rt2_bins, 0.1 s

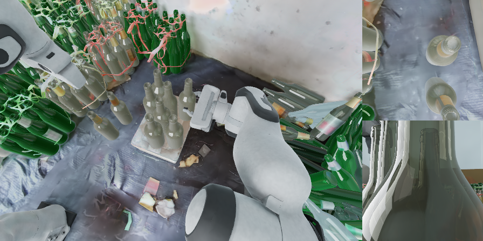R 625 -149 258, 5 100 0, 100 -5 0, 66. L 492 249 405, 0 1 -100, -20 -98 0, 51. Camera 269 -223 866, 39 12 -91, 30 -95 0

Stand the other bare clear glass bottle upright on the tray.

0 128 128 128 128 128 128 0 128 128 128 128 128 128 85
